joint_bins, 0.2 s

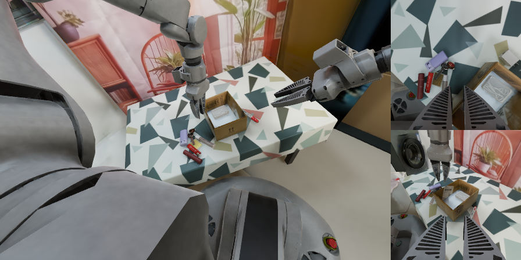R joints -7 -57 -45 -113 38 -41 52, 494 -3 213, 11 76 -64, 99 -14 0, 40. L joints -79 36 158 -103 137 -18 52, 456 295 133, -9 7 -99, 97 -23 -10, 26. Base. Head 25 54. Camera 29 48 643, 51 36 -78, 32 -92 -22

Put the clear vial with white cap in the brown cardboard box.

128 128 128 128 127 128 128 89 128 128 128 128 128 128 128 58 128 128 128 128 128
